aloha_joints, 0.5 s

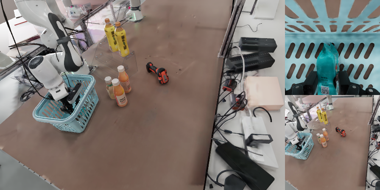R joints 10 6 -60 -156 24 159 -84, 246 -319 36, 6 2 -100, 21 -98 0, 35. Camera 874 -607 718, -33 57 -75, 92 38 -11
[0.176, 0.102, -1.046, -2.722, 0.424, 2.782, -1.460, 0.56]

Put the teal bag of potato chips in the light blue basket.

[0.164, 0.100, -1.040, -2.718, 0.423, 2.778, -1.465, 0.59]
